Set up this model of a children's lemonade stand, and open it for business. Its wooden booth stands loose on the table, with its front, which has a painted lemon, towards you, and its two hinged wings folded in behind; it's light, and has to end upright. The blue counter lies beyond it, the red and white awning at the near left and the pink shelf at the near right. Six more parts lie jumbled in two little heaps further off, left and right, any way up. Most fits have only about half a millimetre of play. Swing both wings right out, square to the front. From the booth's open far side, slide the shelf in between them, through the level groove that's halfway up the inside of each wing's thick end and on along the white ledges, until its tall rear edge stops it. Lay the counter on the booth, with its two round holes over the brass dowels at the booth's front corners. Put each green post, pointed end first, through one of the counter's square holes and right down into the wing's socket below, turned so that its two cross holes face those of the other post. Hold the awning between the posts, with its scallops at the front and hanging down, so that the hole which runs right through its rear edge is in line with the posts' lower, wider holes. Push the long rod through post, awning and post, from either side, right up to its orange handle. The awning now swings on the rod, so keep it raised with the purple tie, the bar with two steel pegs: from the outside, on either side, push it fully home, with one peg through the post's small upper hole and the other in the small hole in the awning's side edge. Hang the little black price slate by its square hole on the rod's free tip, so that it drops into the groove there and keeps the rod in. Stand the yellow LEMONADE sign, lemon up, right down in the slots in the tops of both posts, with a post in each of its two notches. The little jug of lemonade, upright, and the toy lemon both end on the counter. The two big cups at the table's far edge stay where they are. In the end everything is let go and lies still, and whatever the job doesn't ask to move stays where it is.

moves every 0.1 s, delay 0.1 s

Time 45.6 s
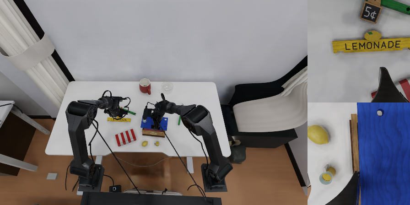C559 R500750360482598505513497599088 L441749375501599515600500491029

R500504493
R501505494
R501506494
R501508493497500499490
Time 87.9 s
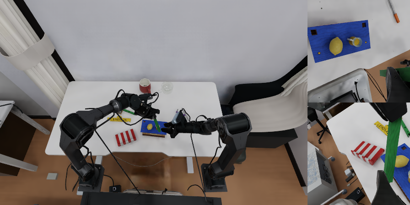C559 R512718340415547523541534585034 L500710351548587504586453479012

R503500496
R502500497
R501500497
R501500497
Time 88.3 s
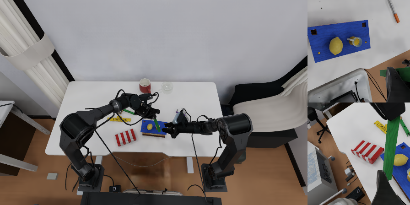C559 R512719340415547523541534584034 L500710351549587504586453479012

R501500497
R500500497
R500499498
hold
hold
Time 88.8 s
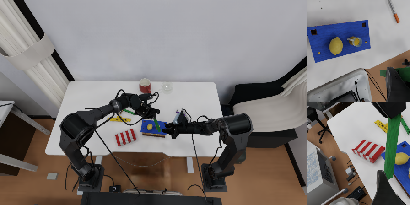C559 R512719339414547522541535584034 L500710351548587504586453479012

hold
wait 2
R511510504499504496500 L505498504504498503490
R523520507498507492500 L510495507508496507490
R531527510498510489500 L514494509510494508490
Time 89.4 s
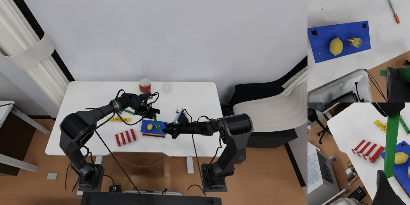C559 R515720340416548525544536582034 L501709352546589508588457479012

R535532510498511487500 L515495511512494509490
R536535510498511486500 L515498511512494510490
R535533511498511487500 L515501510511494510490
R535532511498511487500 L515505510511494510490
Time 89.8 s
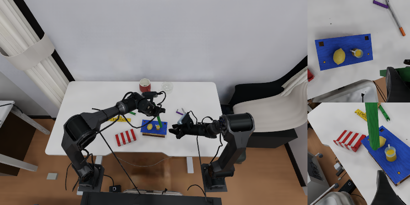C559 R527729343427560534559530575034 L506705356535590525593470479012

R537533511497512487500 L514507509511494511490
R535532509497511487500 L513508508510495510490
R536532509497511487500 L513513508511495511490
R537533509497511487500 L514518508511494511490
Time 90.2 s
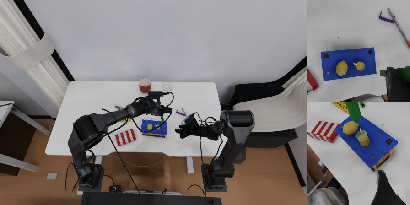C559 R536737346437567540570525567034 L510706359525589537596481481012

R536532508497511487500 L514520508511494511490
R536531508497511487500 L513530507510495510490
R537531508497511487500 L512538507510495510490
R536531508497510487500 L512543507509495509490
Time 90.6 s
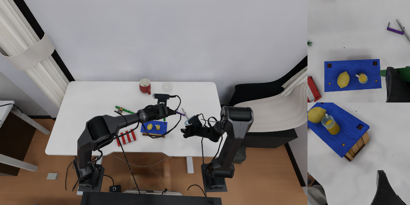C559 R547746349451575545580518557034 L514713362513586550599493486012

R537532509497510487500 L509542504507497507490
R537531510497510487500 L507538502505499505490
R535528510497510488500 L505533500503500503490
R525521506498507491500 L504525498
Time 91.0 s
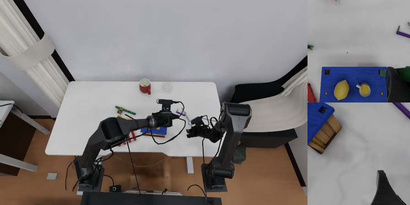C559 R558754351466581548588509547034 L516724364506582556599500490012

R521518505498506492500 L504518497
R519517504498505493500 L503512496
R518516505498505493500 L503510496
R517514505498504494500 L502510495
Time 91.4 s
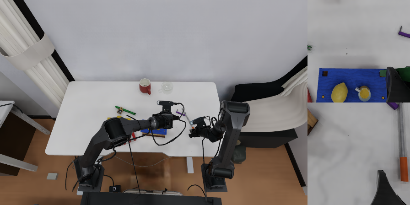C559 R564759353475584549591503541034 L516726364506582557599500490012

R514513503498503495500 L502510495
R512512502498503495500 L502510495
R511511501498503496500 L502508496
R510510502498503496500 L501505498
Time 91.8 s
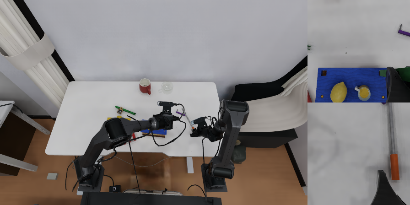C559 R567762354480585549593500537034 L517728363506582556599501489012

R510510502498502496500 L500502499
R509509502498502497500
R506508500498501497500
R504506499
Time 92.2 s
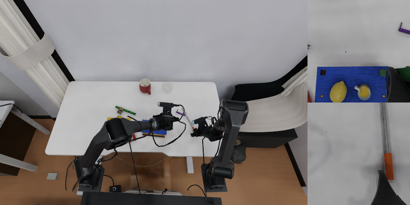C559 R569763355482585550593498536034 L517728363506582556599501488012

R503505499
R502505499
R502505498
R501505498
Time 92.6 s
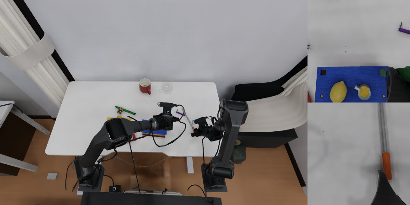C559 R570764355484586549593498536034 L517728363506582556599501488012

R501503499
hold
hold
hold
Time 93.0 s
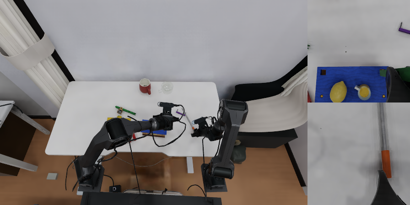C559 R570764354484586548593497536034 L517728363506582556599501488012

hold
R497509505501499501500 L500502500
R495516509 L500504500
R494518512 L500505500
R494513512 L500505500
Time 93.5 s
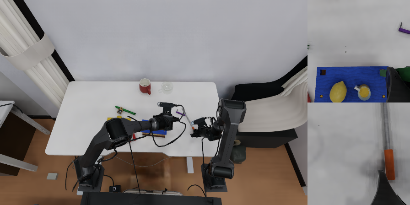C559 R569769356483587547593498536034 L517729363506582556599501488012

R496510511 L500504500
R497508510 L500503500
R498504508 L500503500
R498502506 L500503501
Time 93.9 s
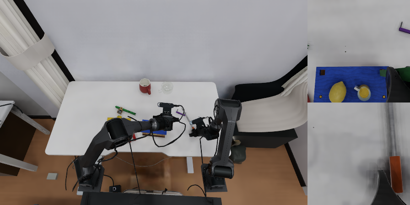C559 R569773358483587547593498536034 L517730363506582556599501488012

R498501506 L500503501
R498500505 L499503501
R499499505 L499504501
R499498504 L499504501
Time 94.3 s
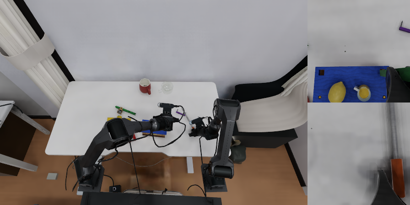C559 R568773358483587547593498536034 L517731363506582556599501488012

R499498504 L499504501
R499498503502500501466 L499504501
R499498503502500501466 L498505501
R499499502502500501481 L498505502
